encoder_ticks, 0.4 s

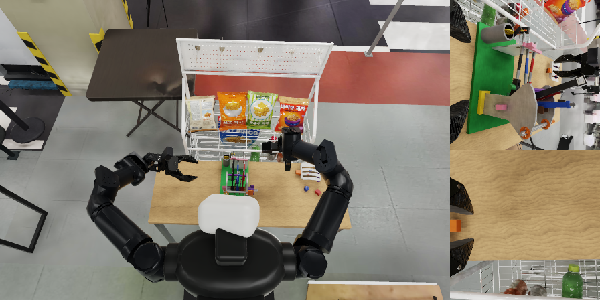R joints 77 -149 -43 -77 -40 39 50, 530 -320 79, -1 -16 -99, 100 -9 0, 33. L joints 92 130 46 -73 73 -29 -49, 475 141 138, 5 -88 -47, -100 -5 0, 80. Camera -112 20 1347, 50 -1 -86, 0 -100 1
2924,353,1555,1172,1594,2487,2619,33,3089,3528,2569,1213,2880,1713,1491,80

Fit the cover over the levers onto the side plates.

2940,365,1580,1197,1616,2468,2618,38,3089,3528,2569,1213,2880,1713,1491,80
